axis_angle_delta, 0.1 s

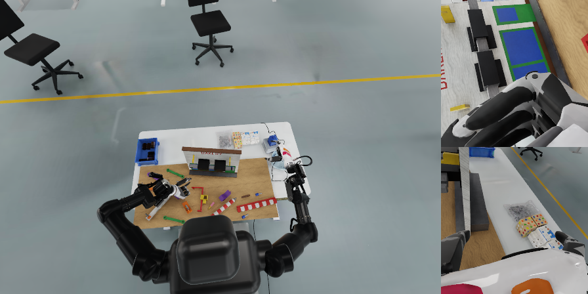R 557 -317 291, 45 76 -48, 89 -36 26, 100, tips -27 87 190, -29 199 197, -32 130 140, -50 131 137, -69 135 136. L 413 151 175, 73 -61 -31, -17 29 -94, 37, tips 25 119 191, 26 175 196, 33 132 138, 50 134 137, 68 137 134. Camera 8 -25 1314, 49 -1 -87, -2 -100 0

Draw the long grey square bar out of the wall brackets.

left position: 1.7 -1.5 0.4; rotation: -0.16 -0.26 0.95 14.3; gripper: 3.4
